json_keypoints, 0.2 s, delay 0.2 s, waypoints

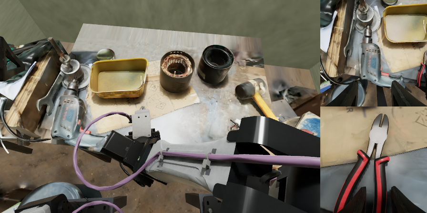R 228 39 20, 62 5 -78, 11 -99 3, 27. L 274 272 317, 48 1 -88, -1 -100 -1, 35. Camera 61 2 573, 43 -4 -90, -4 -100 2
{"right": {"points": [153.2, 33.1, 114.0, 225.2, 62.0, 19.5, 230.5, 15.3, 21.0]}, "left": {"points": [216.8, 271.8, 422.9, 273.6, 245.0, 317.0, 274.2, 299.9, 317.6]}}

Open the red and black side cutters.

{"right": {"points": [162.1, 32.6, 107.4, 233.8, 62.8, 13.2, 239.5, 16.8, 14.1]}, "left": {"points": [216.8, 271.8, 422.9, 273.5, 245.3, 317.0, 274.2, 299.7, 317.6]}}
